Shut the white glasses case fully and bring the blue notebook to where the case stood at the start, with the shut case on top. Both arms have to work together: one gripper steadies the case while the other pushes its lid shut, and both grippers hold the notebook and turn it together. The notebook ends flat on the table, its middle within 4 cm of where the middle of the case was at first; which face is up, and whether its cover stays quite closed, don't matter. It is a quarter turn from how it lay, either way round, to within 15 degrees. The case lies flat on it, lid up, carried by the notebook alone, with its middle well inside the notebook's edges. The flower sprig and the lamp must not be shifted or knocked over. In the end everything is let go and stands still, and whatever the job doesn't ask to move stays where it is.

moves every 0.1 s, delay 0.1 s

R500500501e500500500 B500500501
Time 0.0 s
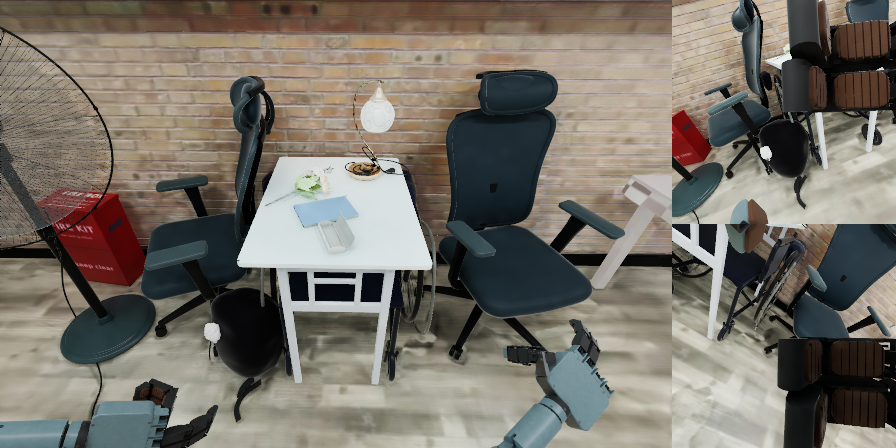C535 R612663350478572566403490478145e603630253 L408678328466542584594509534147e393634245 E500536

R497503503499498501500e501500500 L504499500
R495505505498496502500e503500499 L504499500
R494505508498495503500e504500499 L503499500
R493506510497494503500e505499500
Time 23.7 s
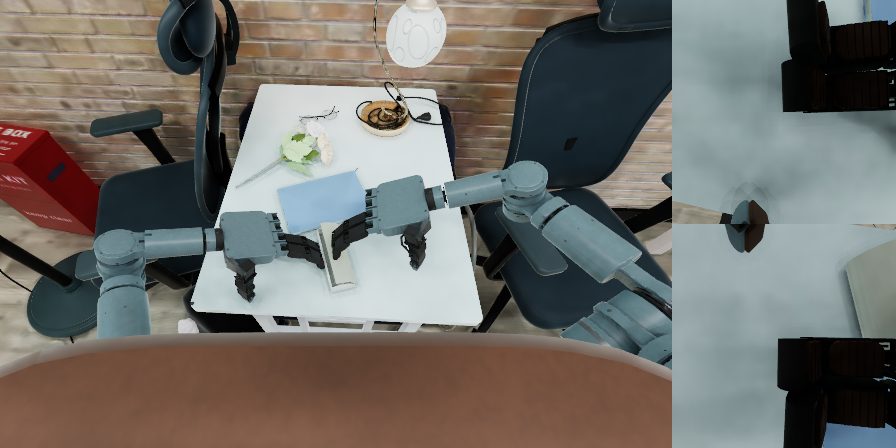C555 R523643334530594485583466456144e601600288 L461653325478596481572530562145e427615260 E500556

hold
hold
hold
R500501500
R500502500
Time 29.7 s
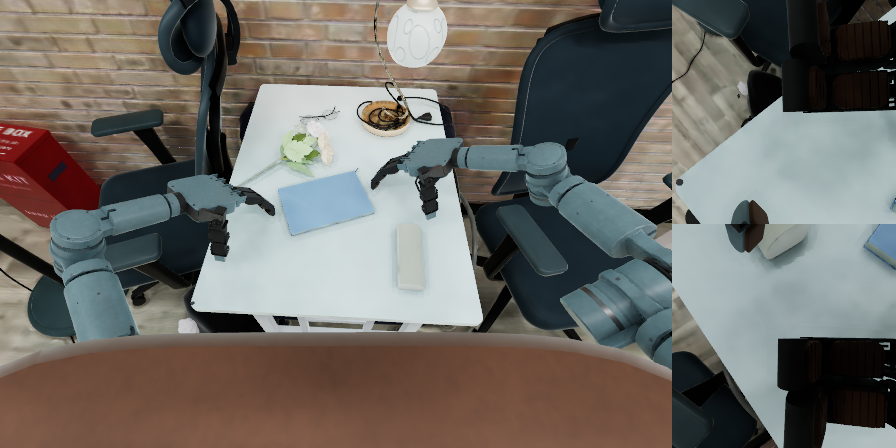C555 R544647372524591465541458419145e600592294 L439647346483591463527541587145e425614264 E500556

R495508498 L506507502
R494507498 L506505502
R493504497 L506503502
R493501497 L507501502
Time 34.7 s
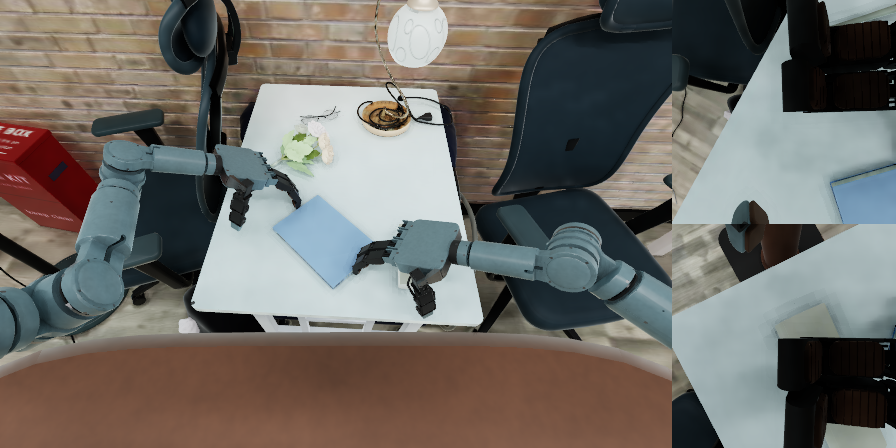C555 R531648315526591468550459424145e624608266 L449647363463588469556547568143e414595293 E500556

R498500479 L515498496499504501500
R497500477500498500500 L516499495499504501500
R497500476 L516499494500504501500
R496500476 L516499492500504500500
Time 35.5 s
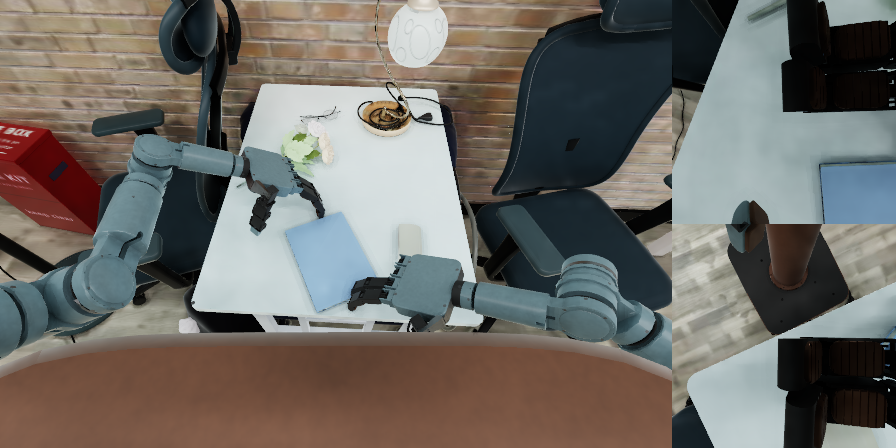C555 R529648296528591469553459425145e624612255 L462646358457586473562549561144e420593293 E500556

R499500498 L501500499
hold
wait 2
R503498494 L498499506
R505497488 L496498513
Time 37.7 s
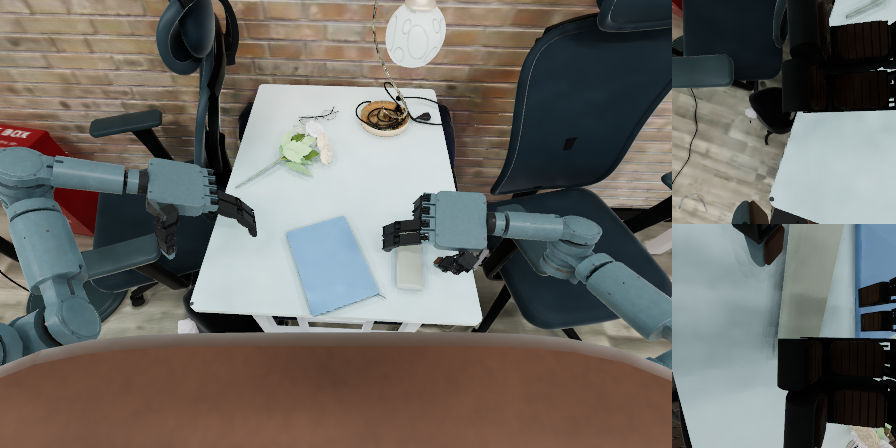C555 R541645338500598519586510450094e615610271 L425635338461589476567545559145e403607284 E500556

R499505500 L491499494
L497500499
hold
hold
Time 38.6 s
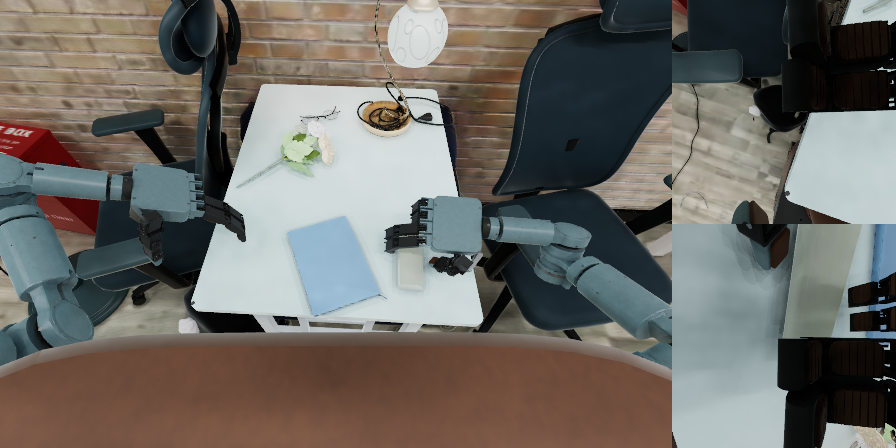C555 R541652339499598520586511450076e612610272 L421634335462589476568544558145e400608283 E500556

R498507499
R497505501500500500486
R497503501500500499486
R499501500500500500467
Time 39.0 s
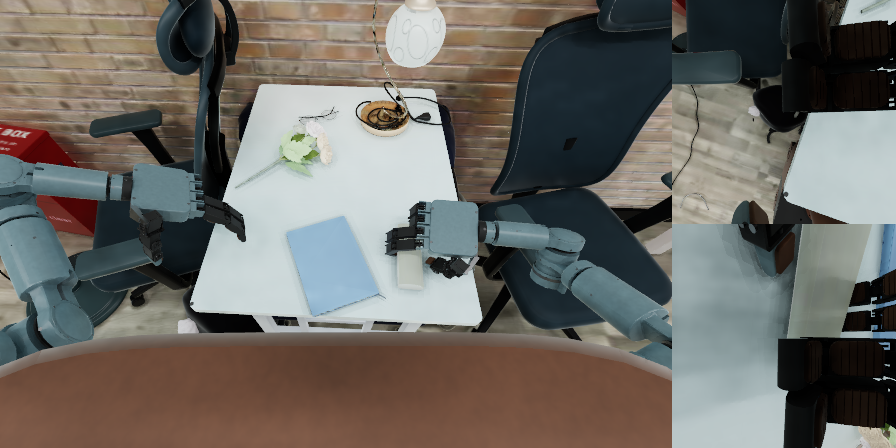C555 R540654339499598519585511449061e610610273 L421634335462589476568545558145e400608283 E500556

R500501500500500500470
R500501500500500500483
R500500500500500500484
R500500501500500500484
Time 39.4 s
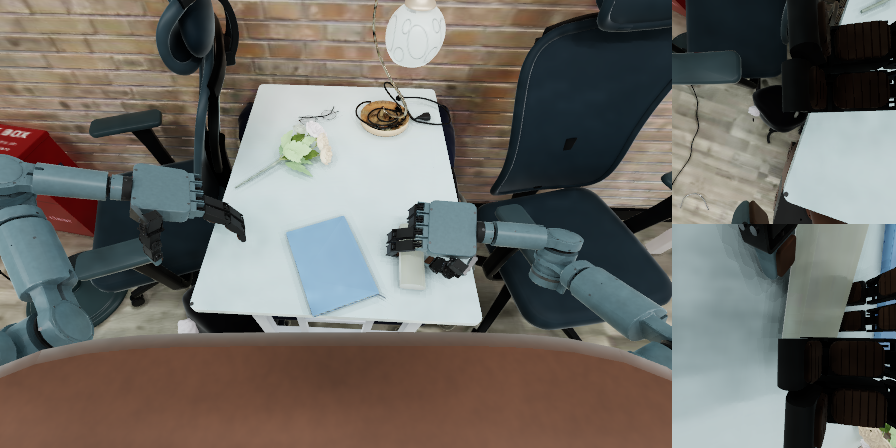C555 R540654339499598520585511449055e610610273 L421634335462589476568545558145e400608283 E500556

hold
hold
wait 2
R497491499
R494481499
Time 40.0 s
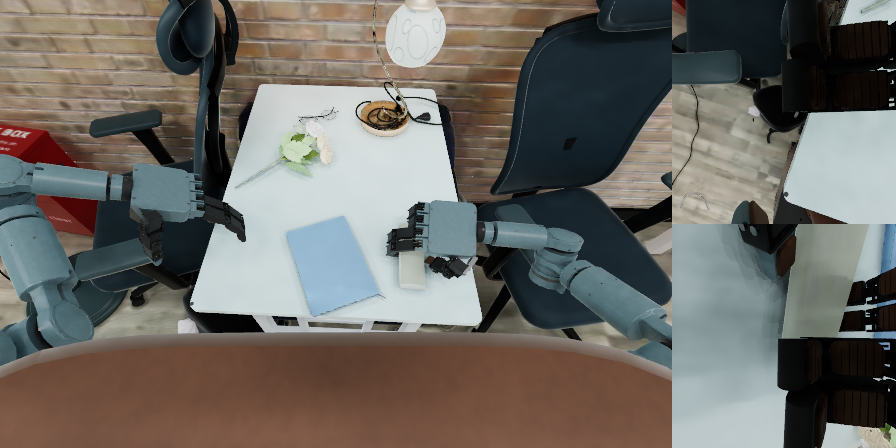C555 R540654339499598520585511449055e610610273 L421634335462589476568544558145e400608283 E500556

R489484499
R485490499500499500490
R470494497500496500490
R457496497500494500490
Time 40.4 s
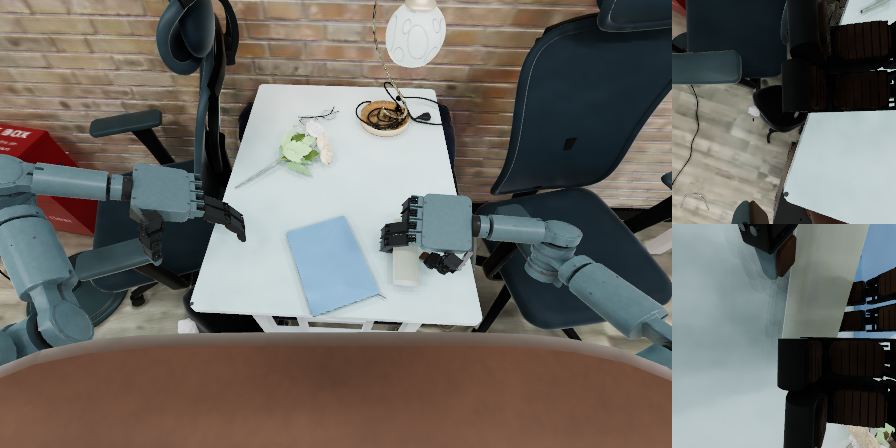C555 R534649338499598519586511450055e609610273 L421634335462589476568544558145e400608283 E500556

R448496496500492500490
R442497495500491500490
R445497495499492500490
R449497496499493500490
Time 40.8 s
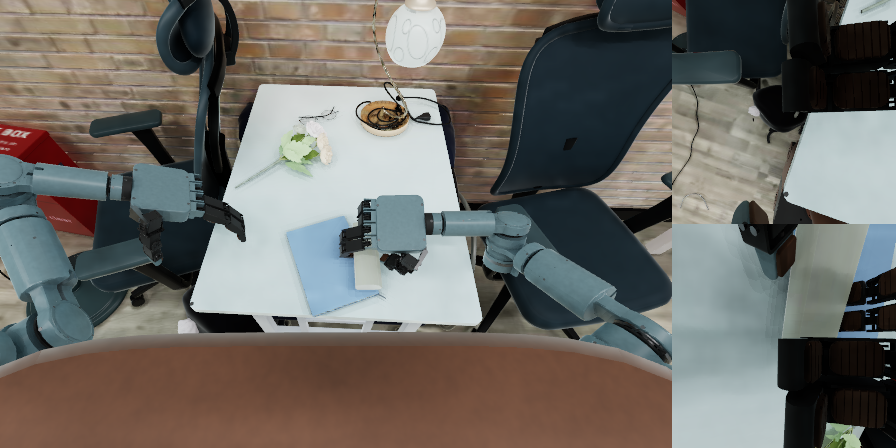C555 R511648336497598518591510461055e595607280 L421634335462589476568544558145e400608283 E500556

R463498497500495500490
R476499497
R486505498
R491510499
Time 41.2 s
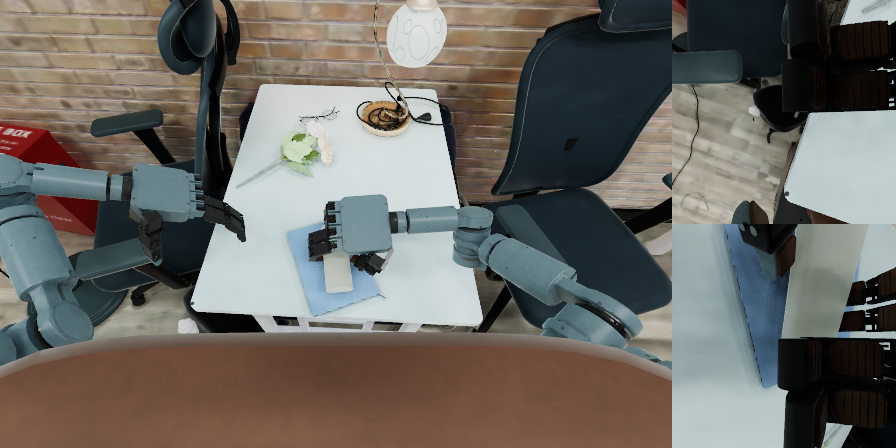C555 R497649335496598518594510466055e582602285 L421634335462589476568545558145e400608283 E500556

R495510500
R495509499
R497505499
R499501499499500500486
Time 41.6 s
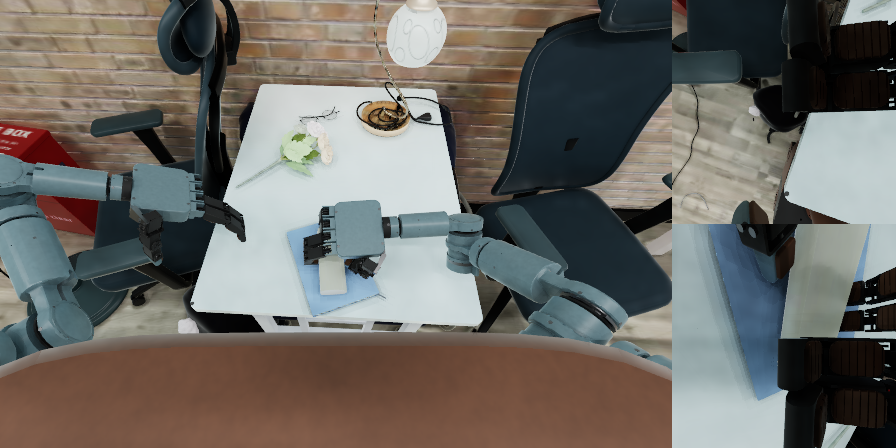C555 R495652335496598518594510466053e576599286 L421634335462589476568545558145e400608283 E500556

R500500500500499500486
R500499500500500500486
hold
hold
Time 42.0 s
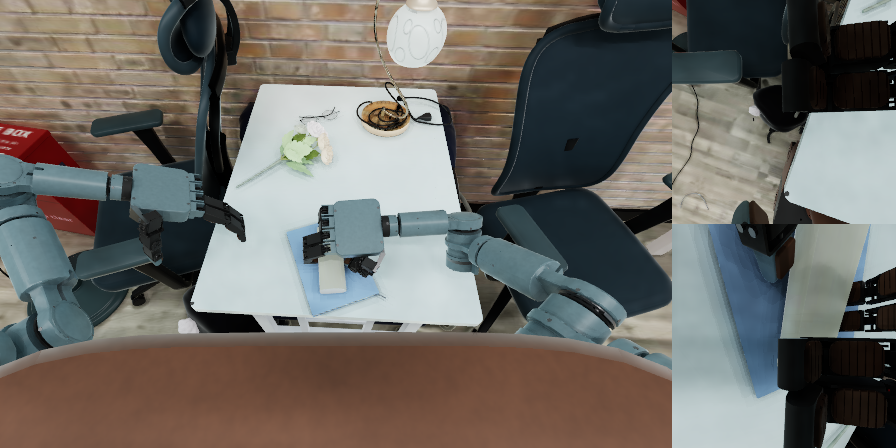C555 R495652335496598518594510466053e575599287 L421634335462589476568544558145e400608283 E500556

hold
hold
R500499500500500500535
R500498500500500500535
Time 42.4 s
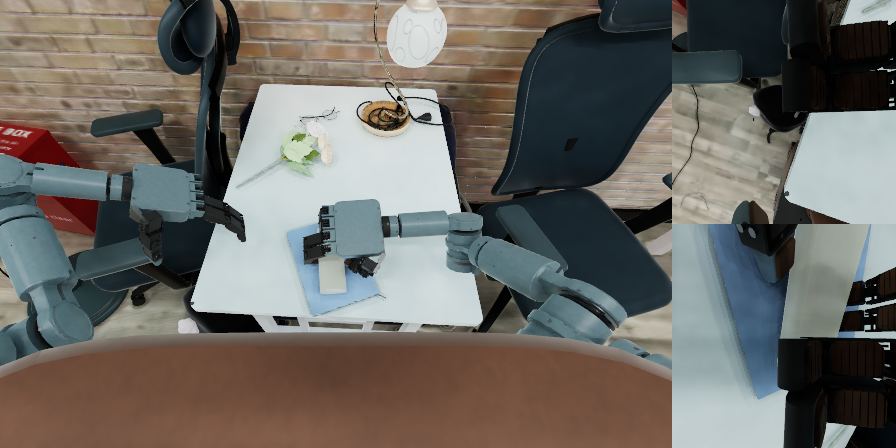C555 R495652335496598518594510466055e576599287 L421634335462589476568544558145e400608283 E500556

R502495500500500500517
R504493500500500500505
R504486501
R503479501
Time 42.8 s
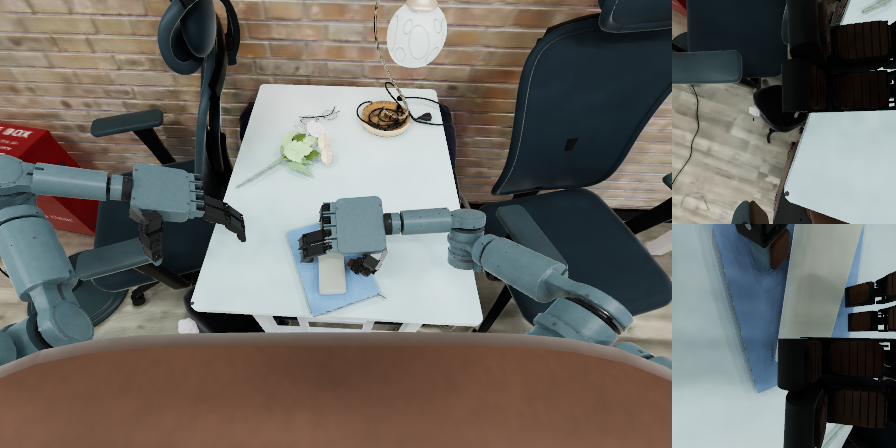C555 R496649335496598518594510466075e579601286 L421634335462589476568545558145e400608283 E500556

R503478501
R504478500
R519481498
R533486497
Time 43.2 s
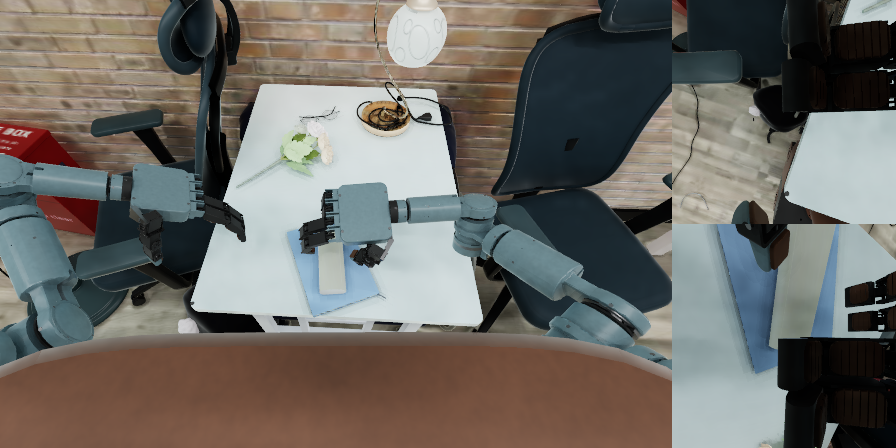C555 R498639335496598518594510466075e587603285 L421634335462589476568545558145e400608283 E500556

R546489496
R554490494
R547493495
R538495496
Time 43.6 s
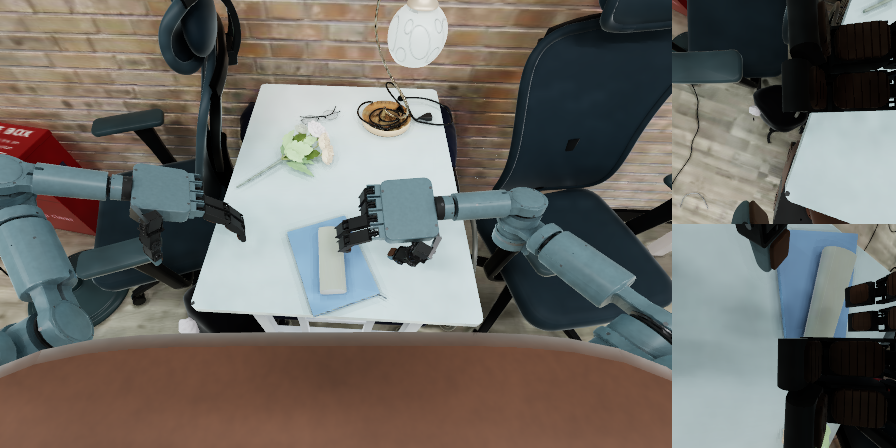C555 R517634333496598518594510466075e602606281 L421634335462589476568545558145e400608283 E500556

R520497498
R505499500
hold
hold
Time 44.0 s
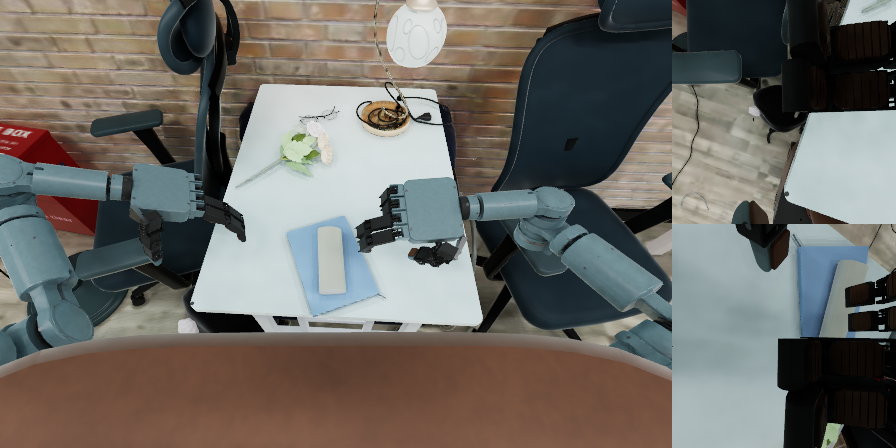C555 R525633332496598519594510466075e608606279 L421634335462589476568545558145e400608283 E500556

hold
hold
hold
hold
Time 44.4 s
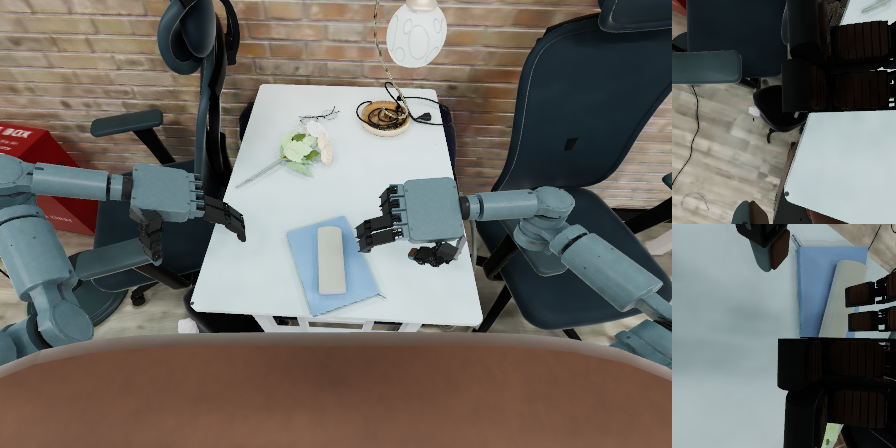C555 R525633332496598519594510466075e608606279 L421634335462589476568545558145e400608283 E500556

hold
hold
hold
hold
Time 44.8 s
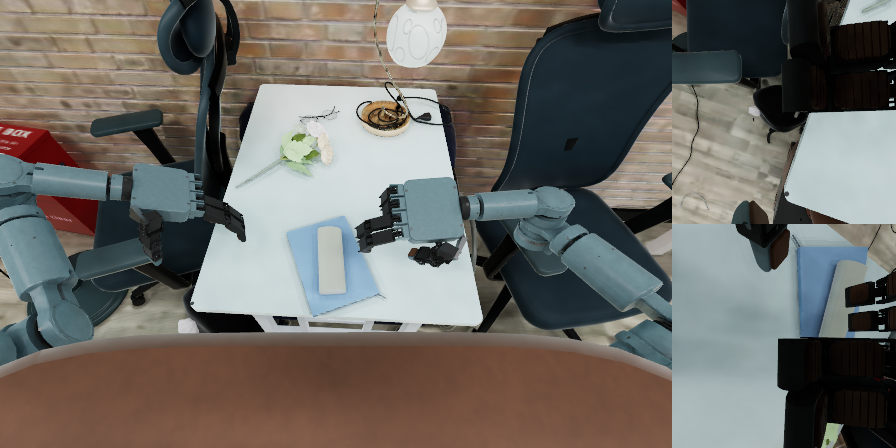C555 R525633332496598519594510466075e608606279 L421634335462589476568545558145e400608283 E500556

hold
hold
hold
hold
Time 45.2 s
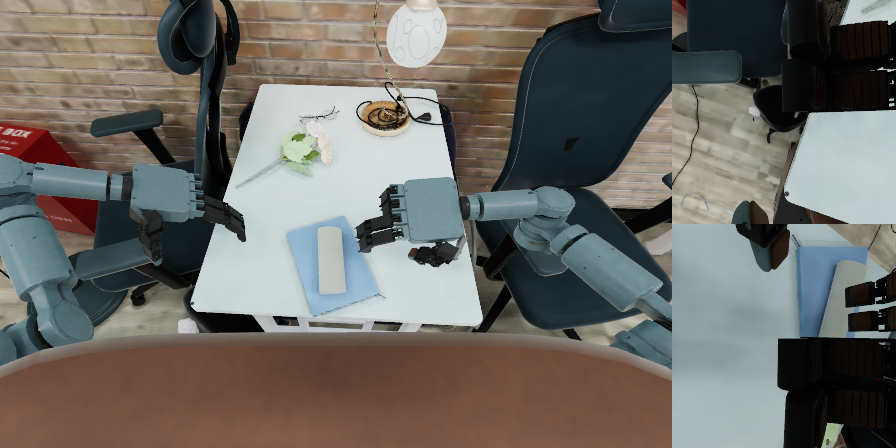C555 R525633332496598519594510466075e608606279 L421634335462589476568545558145e400608283 E500556

done
